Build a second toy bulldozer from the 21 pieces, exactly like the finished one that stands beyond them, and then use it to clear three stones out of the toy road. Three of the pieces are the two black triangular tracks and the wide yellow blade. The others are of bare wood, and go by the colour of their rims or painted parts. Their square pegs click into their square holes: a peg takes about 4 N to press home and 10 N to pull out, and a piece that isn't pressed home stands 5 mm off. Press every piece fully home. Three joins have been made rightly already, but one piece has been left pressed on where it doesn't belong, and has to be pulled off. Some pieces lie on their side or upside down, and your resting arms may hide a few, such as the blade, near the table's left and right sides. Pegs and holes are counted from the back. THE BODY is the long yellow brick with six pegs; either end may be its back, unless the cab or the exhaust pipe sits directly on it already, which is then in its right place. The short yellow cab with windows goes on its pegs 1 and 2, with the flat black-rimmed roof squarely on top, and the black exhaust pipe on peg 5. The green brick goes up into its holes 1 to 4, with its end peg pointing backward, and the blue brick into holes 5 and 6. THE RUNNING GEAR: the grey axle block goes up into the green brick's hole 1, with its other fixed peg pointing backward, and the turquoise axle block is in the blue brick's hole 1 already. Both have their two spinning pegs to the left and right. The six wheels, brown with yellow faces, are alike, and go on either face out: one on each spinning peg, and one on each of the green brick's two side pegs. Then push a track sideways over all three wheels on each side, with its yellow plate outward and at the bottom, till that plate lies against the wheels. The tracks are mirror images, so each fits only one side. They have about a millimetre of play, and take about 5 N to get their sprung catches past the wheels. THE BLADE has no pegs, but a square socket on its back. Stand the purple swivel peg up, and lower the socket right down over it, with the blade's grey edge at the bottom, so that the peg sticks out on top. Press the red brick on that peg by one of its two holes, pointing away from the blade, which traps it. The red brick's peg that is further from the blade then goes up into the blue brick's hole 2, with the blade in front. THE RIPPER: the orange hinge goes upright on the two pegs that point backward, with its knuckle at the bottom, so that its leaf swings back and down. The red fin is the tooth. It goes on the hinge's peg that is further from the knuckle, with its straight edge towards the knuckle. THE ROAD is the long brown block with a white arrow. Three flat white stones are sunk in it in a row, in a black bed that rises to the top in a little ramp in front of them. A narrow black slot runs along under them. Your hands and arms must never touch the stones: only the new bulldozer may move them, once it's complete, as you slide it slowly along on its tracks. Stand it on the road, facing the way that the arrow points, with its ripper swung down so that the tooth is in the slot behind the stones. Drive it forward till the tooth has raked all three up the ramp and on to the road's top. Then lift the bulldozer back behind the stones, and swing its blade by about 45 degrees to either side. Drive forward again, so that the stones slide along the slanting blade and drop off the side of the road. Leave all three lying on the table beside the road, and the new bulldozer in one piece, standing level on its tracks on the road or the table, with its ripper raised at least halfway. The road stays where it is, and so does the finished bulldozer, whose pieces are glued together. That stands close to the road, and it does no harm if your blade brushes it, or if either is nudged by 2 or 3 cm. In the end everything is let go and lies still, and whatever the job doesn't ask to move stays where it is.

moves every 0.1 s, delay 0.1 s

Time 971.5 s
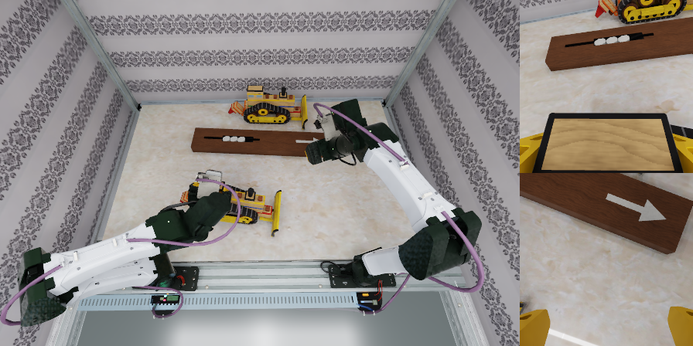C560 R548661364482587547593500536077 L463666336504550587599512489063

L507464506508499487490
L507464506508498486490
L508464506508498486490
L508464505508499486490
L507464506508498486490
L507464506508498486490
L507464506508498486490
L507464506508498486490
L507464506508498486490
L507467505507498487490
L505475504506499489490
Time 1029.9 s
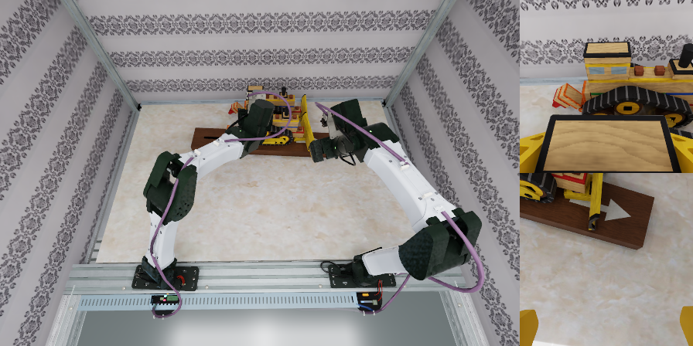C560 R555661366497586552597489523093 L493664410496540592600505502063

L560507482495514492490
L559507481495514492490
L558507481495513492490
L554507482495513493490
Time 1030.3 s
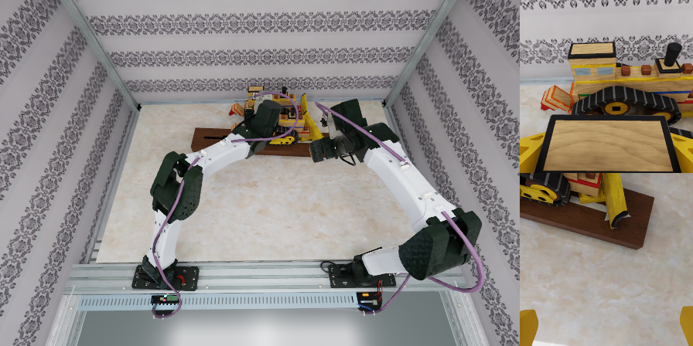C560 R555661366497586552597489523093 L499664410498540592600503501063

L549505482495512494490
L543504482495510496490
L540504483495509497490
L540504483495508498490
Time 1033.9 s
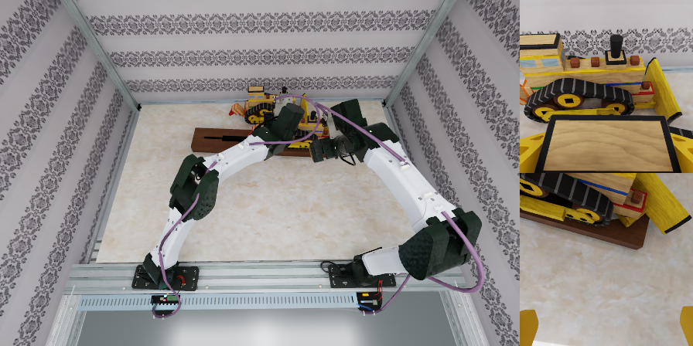C560 R555661366497586552597489523093 L516665407504542590600501495063

L501462499
L496454502502500498490
L492449505504498497490
L489443507507497496490
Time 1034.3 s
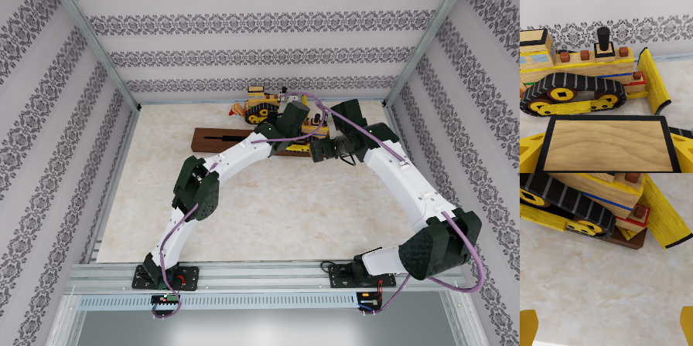C560 R555661366497586552597489523093 L519664405506549587600504491063

L486440509509495495490
L485437511510495494490
L485434513512494494490
L484431514513493493490
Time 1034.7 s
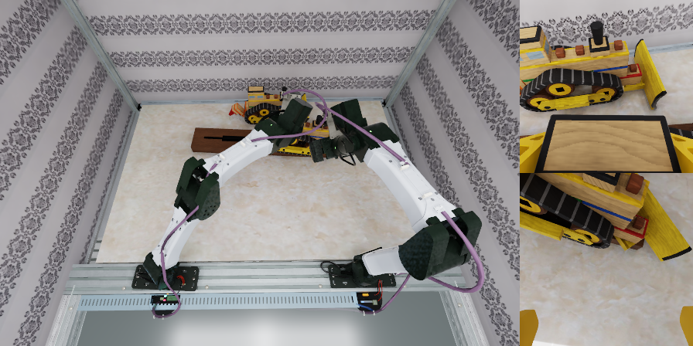C560 R555661366497586552597489523093 L520663404507553585599506488063

L483432515514493492490
L482433515515493491490
L482434515515493491490
L482434515515493491490
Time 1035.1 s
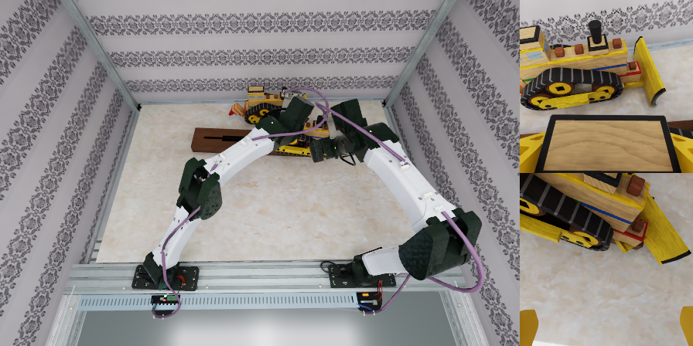C560 R555661366497586552597489523093 L520663403506554584599507488063

L482434515515492491490
L482434515515492491490
L482434516516492491490
L482435516516492490490
L482435517516492490490
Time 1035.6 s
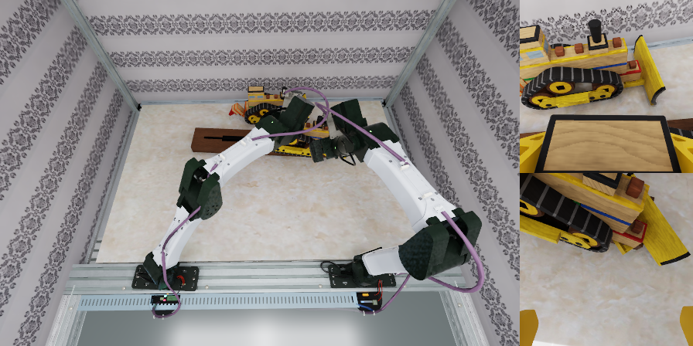C560 R555661366497586552597489523093 L520662403506554584599507488063

L482435517516492490490
L482435517516492490490
L482435517516492490490
L482435517516492490490
L483436516516492490490
L486440514515493490490
L486446513514493491490
L486451512513494491490
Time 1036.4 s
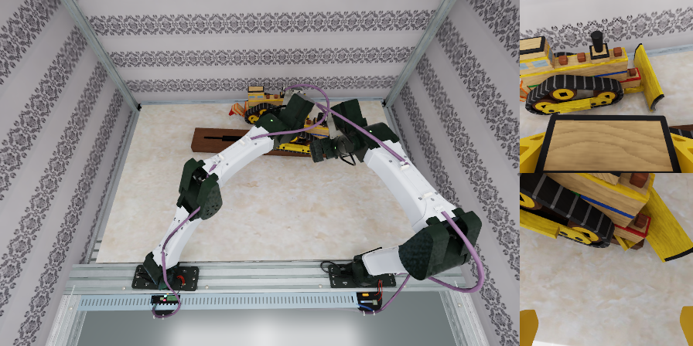C560 R555661366497586552597489523093 L520659404506552585599507488063

L487452511512494491490
L487453511512494491490
L487452511512494490490
L487452511512494490490
L487452511512494490490
L487452511512494490490
L487452511512494490490
L489453510512494491490
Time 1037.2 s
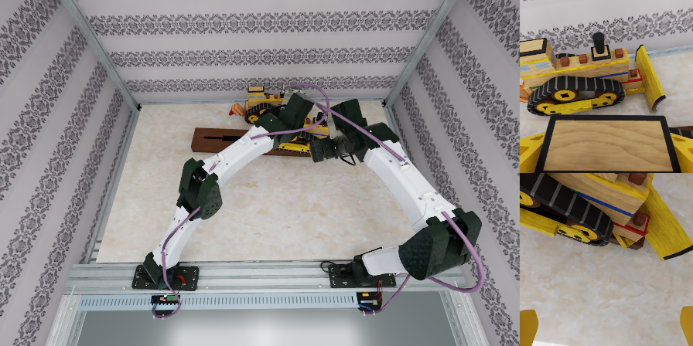C560 R555661366497586552597489523093 L519659404505552585599508489063

L492454508512495491490
L497457505511497491490
L502463501509499491490
L504468500508500492490
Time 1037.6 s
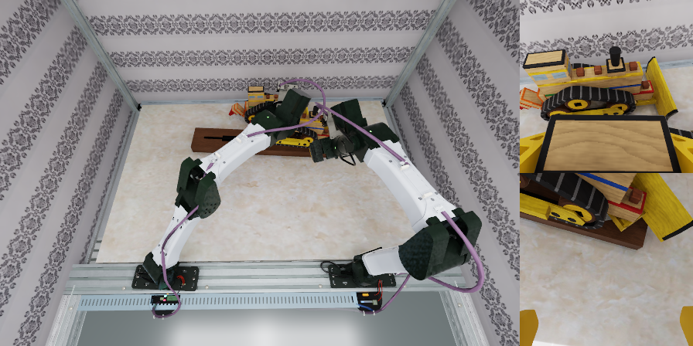C560 R555661366497586552597489523093 L515654407502548588600507494063

L504471500507500492490
L504473500507500493490
L504473500507500493490
L504473500507500493490
L504473500507500493490
L504473500507500493490
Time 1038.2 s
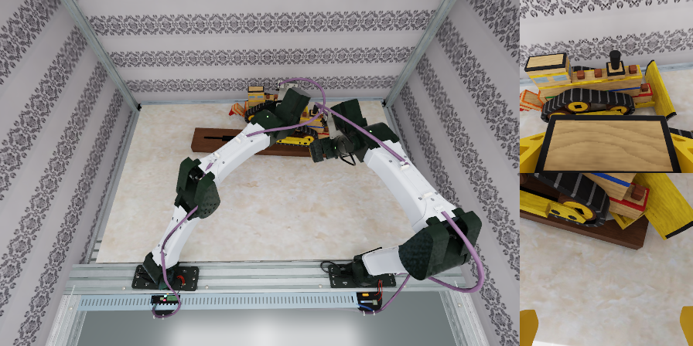C560 R555661366497586552597489523093 L515654407502548588600507494063

L504474500506500493490
L504479500505500494490
L504488499503501496490
L504495500502501497490
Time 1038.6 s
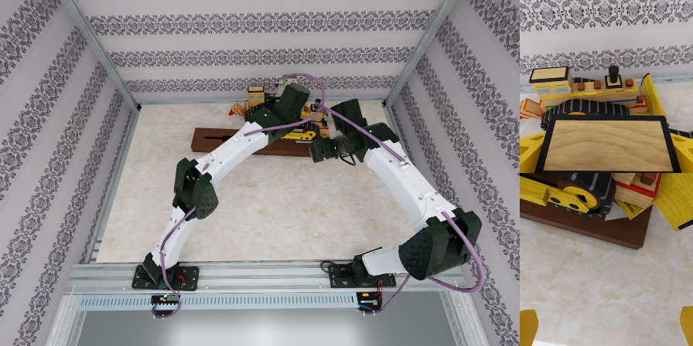C560 R555661366497586552597489523093 L515648407504543590600503495063

L504500499
L504503499
L504505499
L504507499
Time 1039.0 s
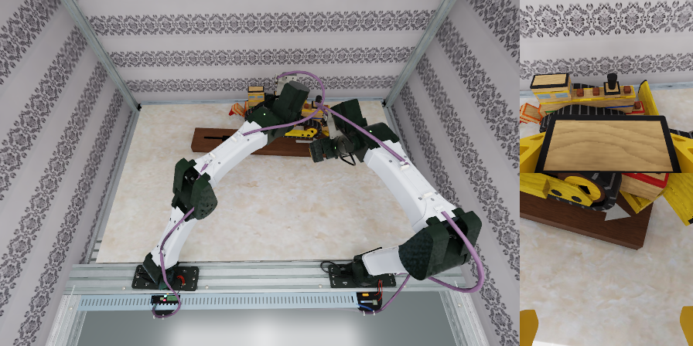C560 R555661366497586552597489523093 L516645407504541591600501495063

L504507499
L504508499
L504508499
L504508499
L504508499
L504508499
L504508499
L503508499
L502507499
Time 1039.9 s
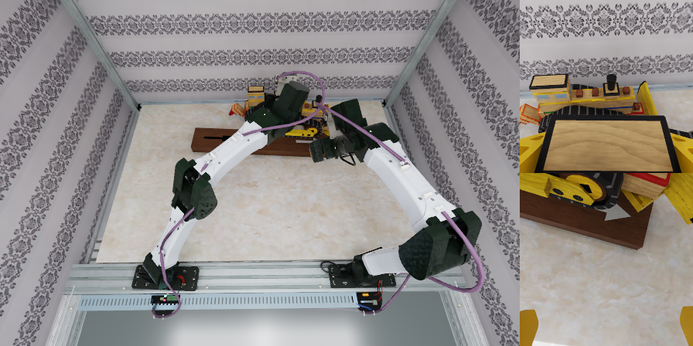C560 R555661366497586552597489523093 L516646407505541591600501495063

L501505500
L501505500
L502504499
L502505499
L494495502500501499490
L486486506501500498490
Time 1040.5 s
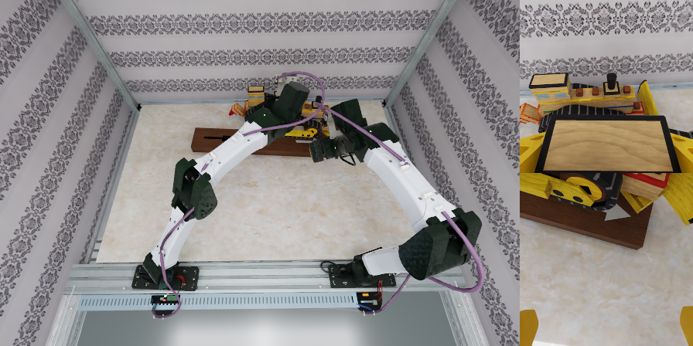C560 R555661366497586552597489523093 L516646407505541591600501495063

L479475508502501496490
L471466511504501495490
L475472510503501496490
R491501509503499500500 L475472509504501496490
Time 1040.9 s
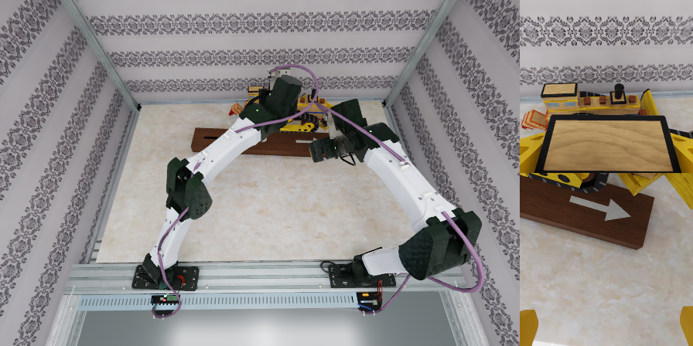C560 R555661366497586552597489523093 L508637409504538592600497497063

R482502517506498500500 L479474509504503496490
R481502518506498500500 L488486506502504498490
R473500523510497501500 L487491507501505499490
R469498528513497501500 L485493508501505499490
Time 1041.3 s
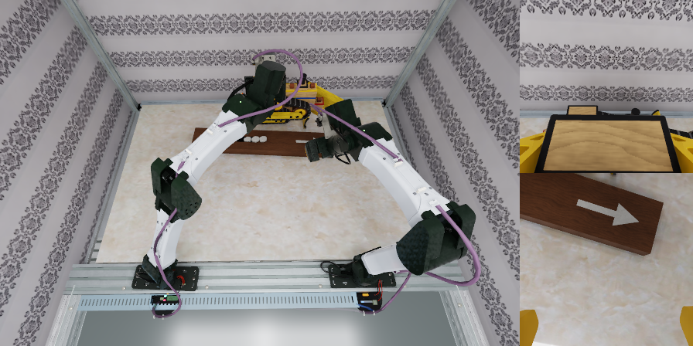C560 R551663369496585552596489526093 L501629410503533594600494498063

R465497532515497501500 L482493509500505499490
R462500532515498502500 L478495511500504499490
R461499531515499502500 L475496512500504500490
R459497531516499503500 L474500511499504500490
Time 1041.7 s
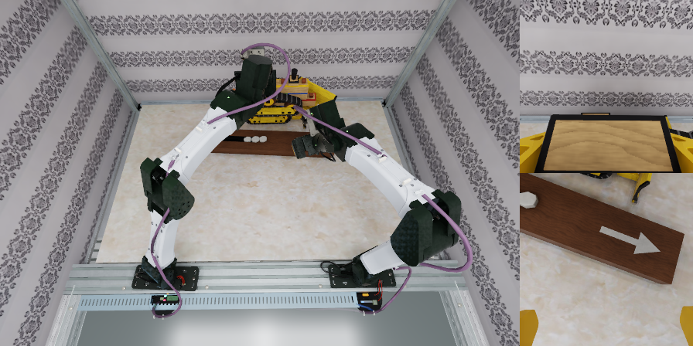C560 R538665376490579560594488532093 L491626413503533594600495499063

R457497528517499504500 L475503511498505501490
R456495527517499505500 L477505510498505501490
R455494525518500506500 L478507509498506501490
R455495521517500506500 L479508508497506501490
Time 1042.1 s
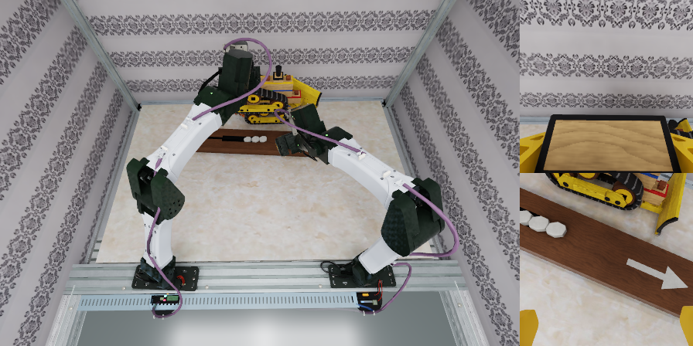C560 R524667382484572568592486536093 L480626415501535594600497500063

R454496518517500507500 L479507508497506501490
R454496516516500507500 L478506508498506500490
R454497513516500508500 L477508505497506500490
R454498510515500508500 L477509504497507501490
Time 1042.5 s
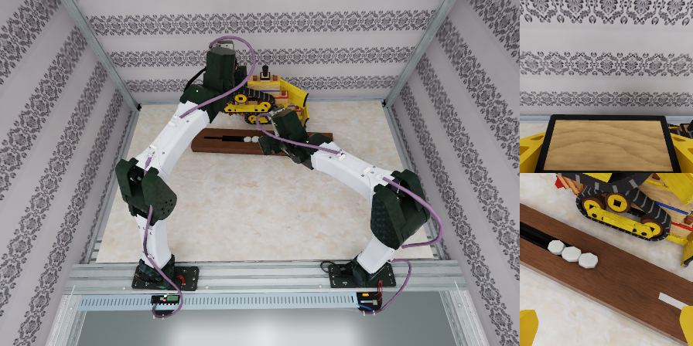C560 R511668384478564574591486539093 L471627416500537593600498501063

R454497507515500509500 L478508505497507501490
R454497504515500510500 L478509504497507501490
R454497501514500511500 L479510503497507500490
R454498499514501511500 L479512502497507500490
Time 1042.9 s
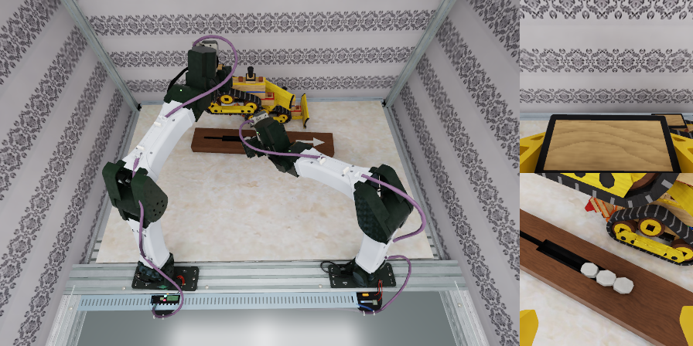C560 R495669384470553579590488543093 L458628416498540592600501502063

R455499494513501512500 L480513502497507500490
R456499492513501513500 L480514502497507500490
R457497490512500513500 L480515501498508499490
R459498487512500514500 L480521500498508499490
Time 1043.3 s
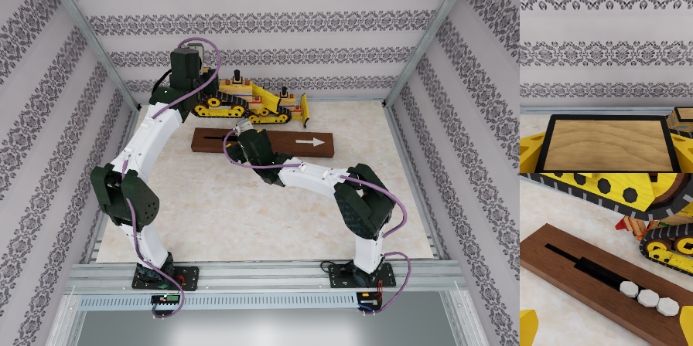C560 R480671381462542582588491546093 L448630415497543590600502502063

R460499484511501514500 L480525500499508499490
R468498486510501513500 L487524501499508499490
R474499486508502512500 L488528500500508499490
R479498488508502512500 L489530499501508499490
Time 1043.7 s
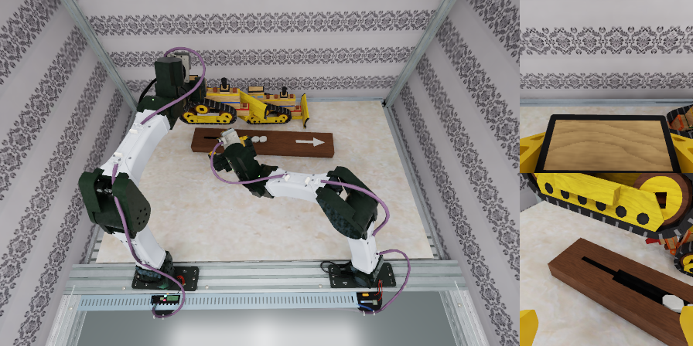C560 R468672375455533583587495549093 L438637413496544590600503503063

R486499491506503510500 L494525499502509498490
R492500494504503508500 L494523500502508498490
R498501497503503506500 L497519502503508498490
R501501499502504504500 L499517501503508498490
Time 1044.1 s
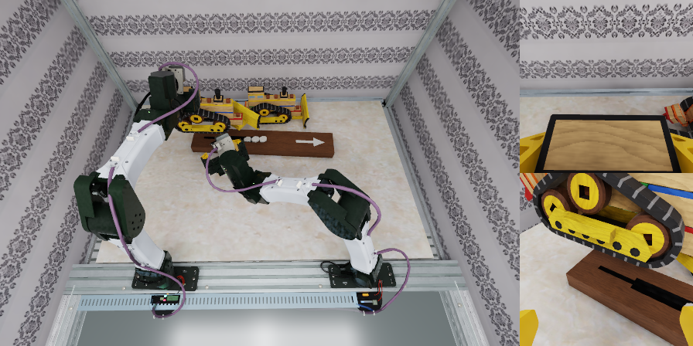C560 R464671373453527584587498549093 L433644410496545589600503503063

R502503499501503503500 L500516501502508498490
R502505498501503503500 L503512503502508498490
R502506498501503503500 L506513504501508498490
R502505498501503503500 L509513505501508498490
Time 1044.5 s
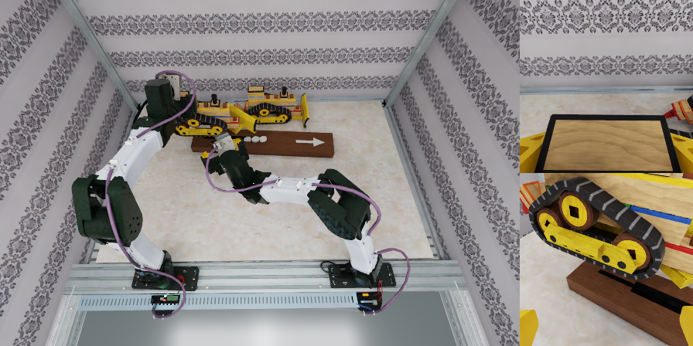C560 R464670374453525585587499549093 L430648409496543590600503502063

R502506498500503502500 L509515505500508498490
R502507498500503502500 L509517505500508498490
R502507498500503502500 L509518504499507498490
R502507498500503502500 L508519505499507498490
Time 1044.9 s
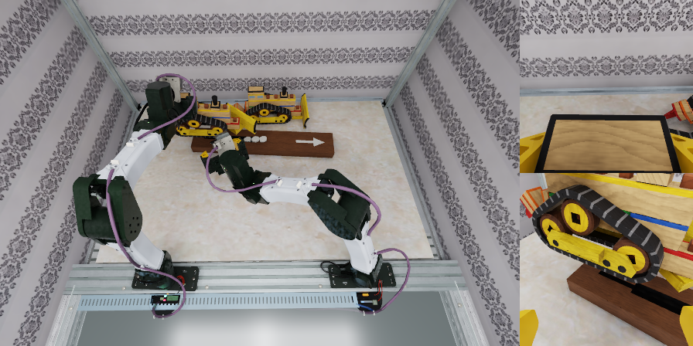C560 R464670374453525585587499549093 L430649409497542591600503501063

R502507498500503502500 L508518505499507498490
R502507498500503502500 L508515505499507498490
R501507497 L508514505499507498490
R500506497 L508513505499507498490
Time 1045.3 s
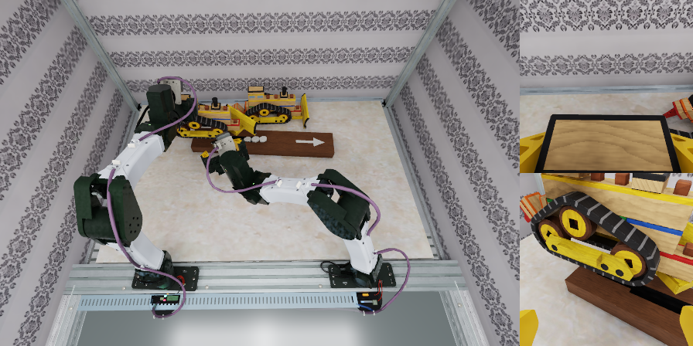C560 R464671374455525586588500547093 L430650409497541591600503501063

R500502498 L508513505498507498490
L508514504498507498490
L508514504498507498490
L508514504498507498490
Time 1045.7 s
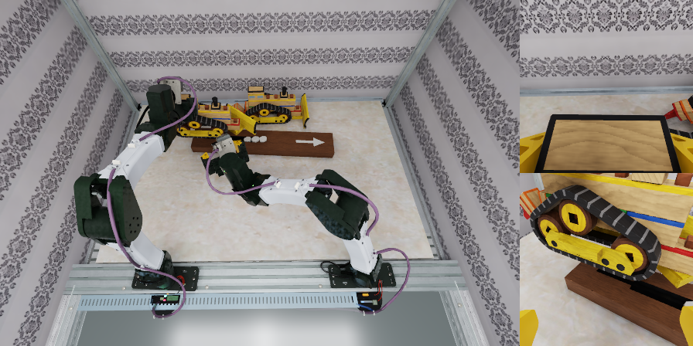C560 R464672373455525586589500546093 L430650409498541591600503501063

L508514504498507498490
L508514504498507498490
L508514504498507498490
L508513504497506498490
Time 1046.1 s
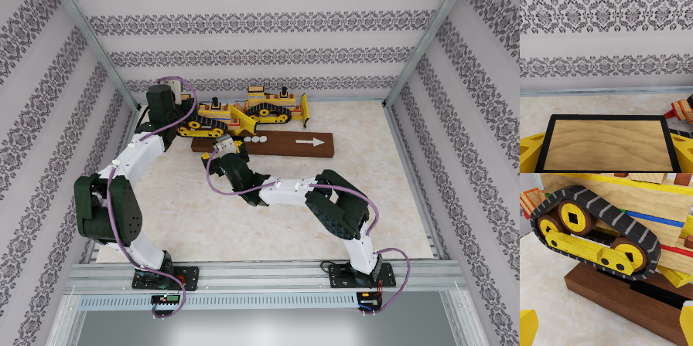C560 R464672373455525586589500546093 L431651409499540591600503500063

L506512504497505499490
L505511504498503499490
L503511504498502499490
L502511504
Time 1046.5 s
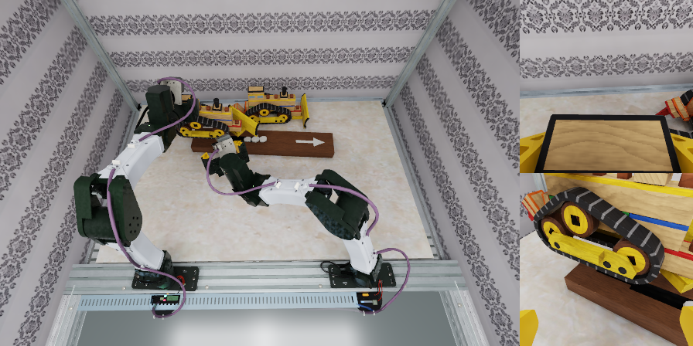C560 R464672373455524586589500546093 L432651409502541591600502497063

L502511504
R505493510499500498460 L502511504
R509486520498501495460 L502511504
R516478530497501493460 L502511504
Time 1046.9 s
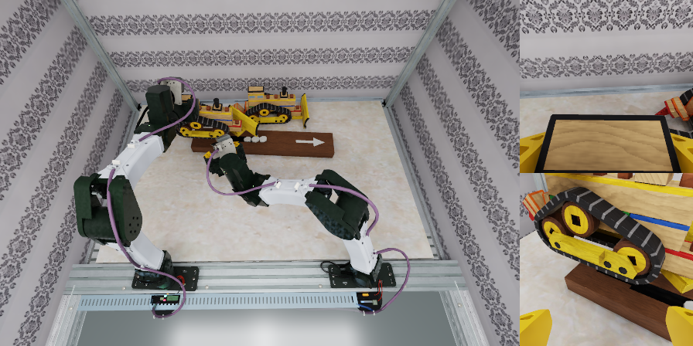C560 R465673373456526586589500546053 L432651409503541591600502496063

R520468536496501492460 L502511504
R522465536496500492460 L501510504
R524466530494499490475 L500509503
R526466525494498490493 L500506502
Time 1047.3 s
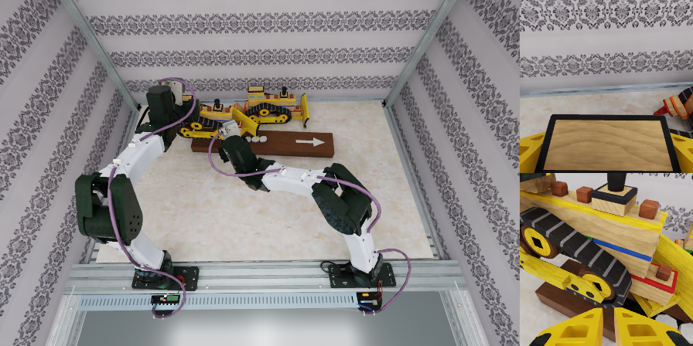C560 R471667386463531587592496540000 L432652409504541591600501496063

R528464523493497490500 L500505502
R533467524493497490500 L500505502
R536467524493497491500 L500505502
R538471523493498491500 L500505502
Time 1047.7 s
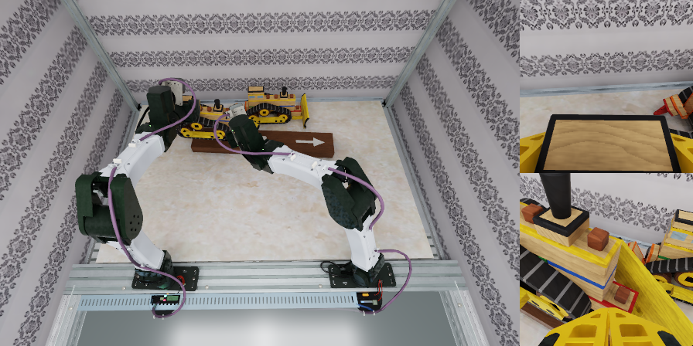C560 R478663395467540586592492539000 L432652409504541591600501496063

R539474520492497492500 L500504502
R539476518492497492500 L500504502
R540480517491497492500 L500503501
R528484509493496494500
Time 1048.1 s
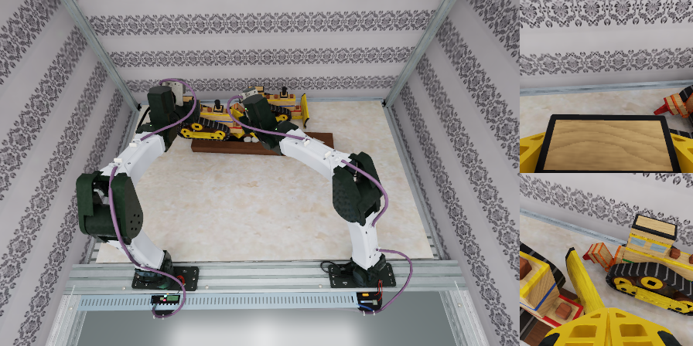C560 R492659405473548583592489537000 L432653410504542591600501495063

R528487507492496494500 L505500500
R532492507490496494500 L510500500
R538490510489497494500 L515500500
R544490511489498495500 L521500499
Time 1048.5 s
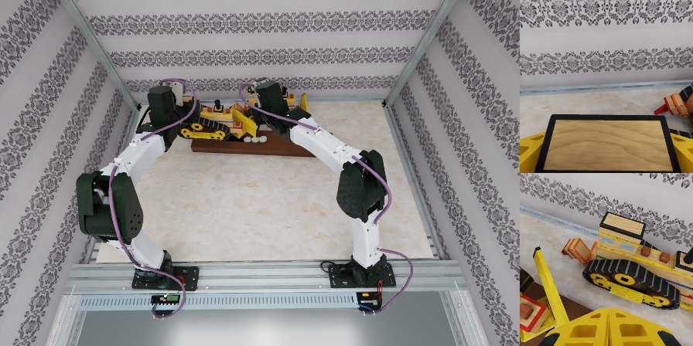C560 R500656408475554581592488536000 L433653410504542591600501495063

R547497510488498494500 L528499499
R545505506486497494500 L532499499
R543507502485496494500 L533499499
R542506498484496495500 L531497500500497499490
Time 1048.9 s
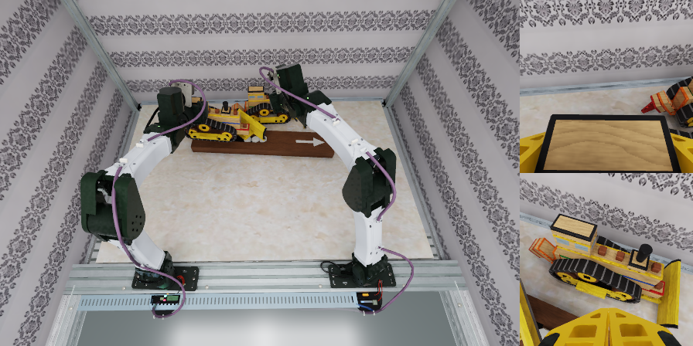C560 R516651414481559578594487533000 L441654409506542590600502493063

R544504496484497496500 L530495500500496499490
R545505493485497497500 L529492501501495499490
R545508490484497498500 L529488502502495499490
R544510488484497499500 L530485502502495499490
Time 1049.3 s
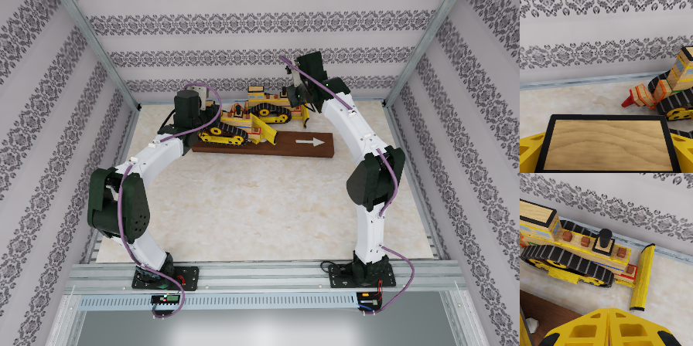C560 R533651416485569571594488531000 L453657408507544589600501491063

R542513486485497500500 L530483502502495499490
R540517484486497501500 L530484501502495499490
R539521482485497502500 L529486499501494499490
R538523478485497502500 L531489498500494499490
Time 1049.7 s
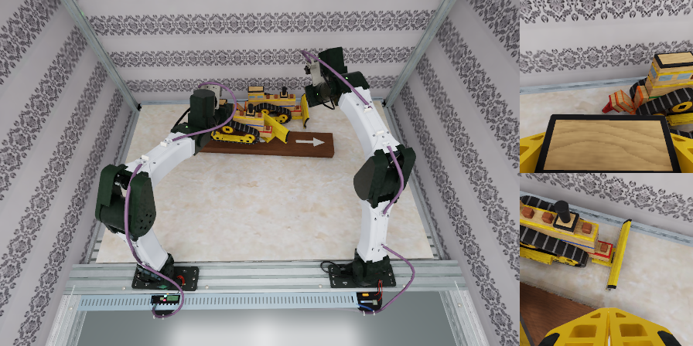C560 R547656416487576563595492529000 L463655409508542590600501490063

R538520476486497503500 L533491498499494500490
R530515477489497503500 L528492498499494500490
R518510479493496504500 L531491497499494500490
R508506482496495504500 L533490497500494500490
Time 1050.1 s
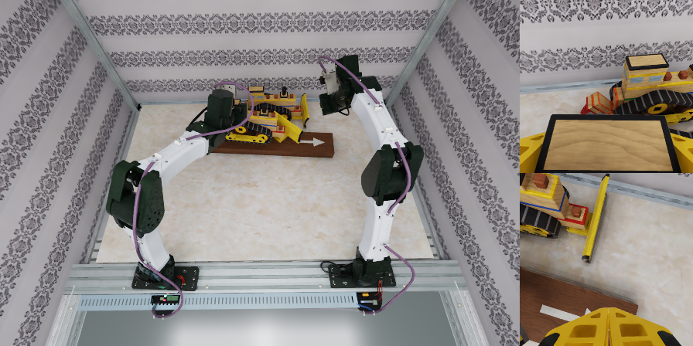C560 R559667413489584553596496526000 L475655408509543590599500490063

R502496485499495504500 L523489498500493501490
R498483492503495503500 L525489497500494500490
R497473495506495503500 L523489496500493500490
R497472495506495503500 L520489497500493501490
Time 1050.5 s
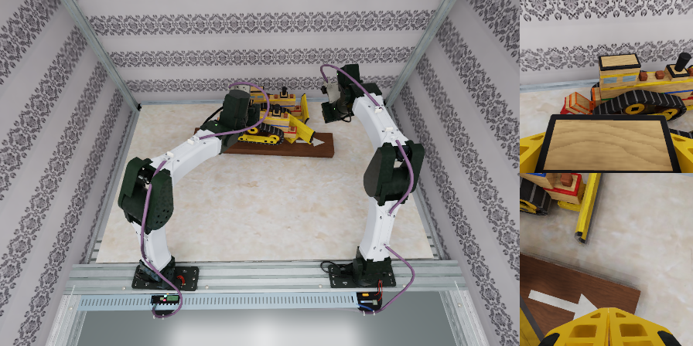C560 R560672411488586549596498527000 L485655408509543590599499490063

R498473494505495503500 L520490496500493501490
R498475493504495503500 L517490496500494501490
R498476493504496503500 L512490496500493501490
R497477493504496503500 L508490496500493501490
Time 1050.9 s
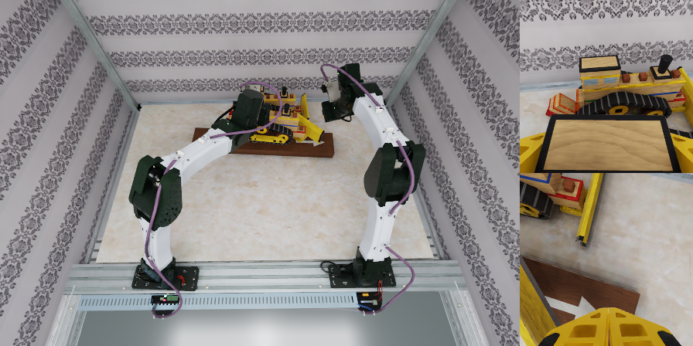C560 R560671411488586550596498528000 L492655408510543590599499490063

R498477493503496503500 L506490497500493502490
R498476493503496503500 L505490497500494502490
R498476493503496503500 L506489497501494502490
R498476493503496503500 L506490495501494501490
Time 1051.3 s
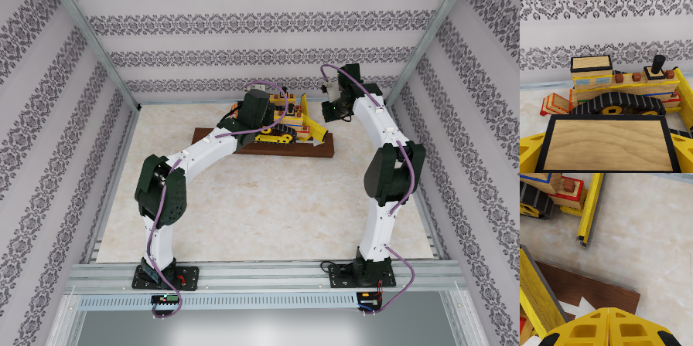C560 R560672411487586550596498528000 L495655408509543590600499491063

R498476493503496503500 L507489495501494501490
R498476493503496503500 L505489496500494501490
R498476493503496503500 L502489496501495501490
R498476493503496503500 L499489496501494501490
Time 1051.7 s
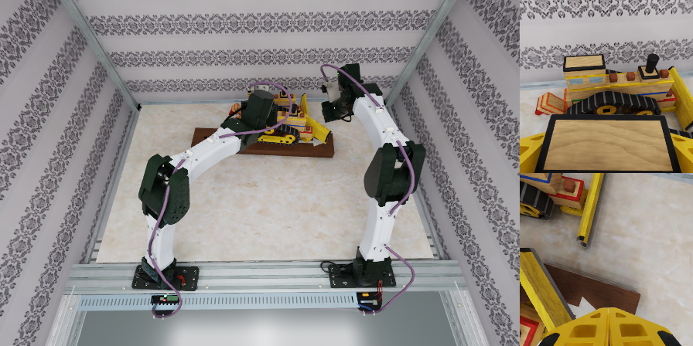C560 R559671411487586550596498528000 L498655408509543590600499491063

R499477493503497502500 L497489496501494502490
R500483494502498501500 L497489496501494502490
R501491496 L497489496501495502490
R501499497 L498489496501495501490
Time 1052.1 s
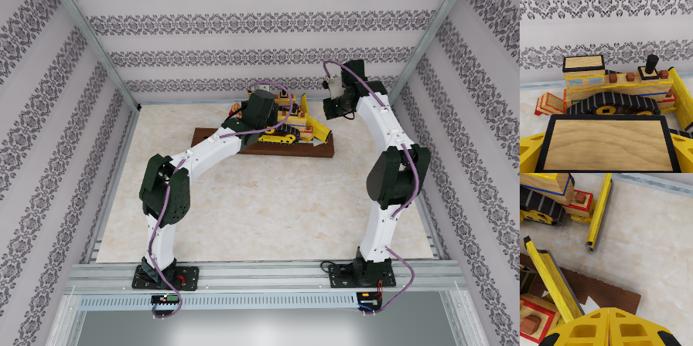C560 R559665410484583553595499531000 L498655408508543590600499491063

R502502498 L498489496501495501490
R502501498 L498489496501495501490
R502501498 L498489496501495501490
R502501498 L498489496501495501490
R502501498 L498489497501495501490
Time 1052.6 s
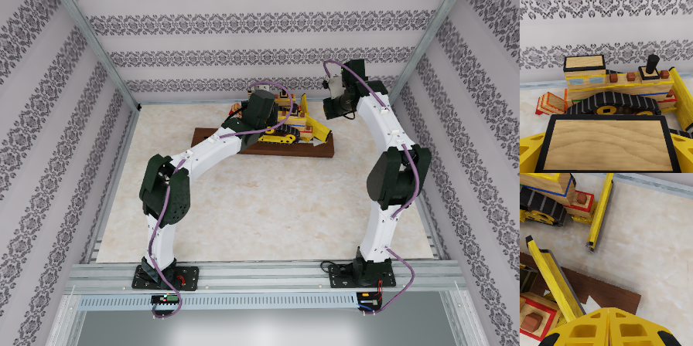C560 R559665410484583553595499531000 L497655408507543590600500492063

R502501498 L498491498501496501490
R502501499 L498495499
L497499500
L497501499
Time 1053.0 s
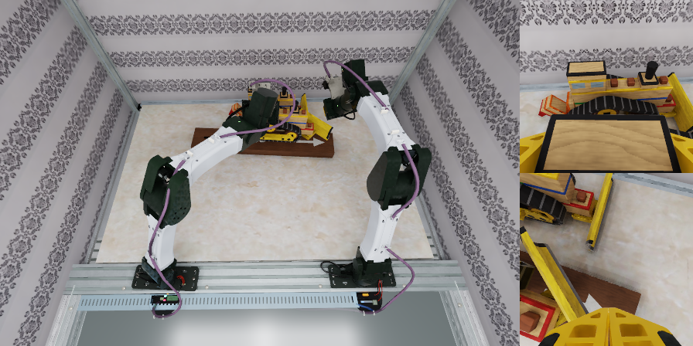C560 R559665409484584553595499531000 L498652407505542591600499494063

L497500499
L498500500
L498499500
L498499500
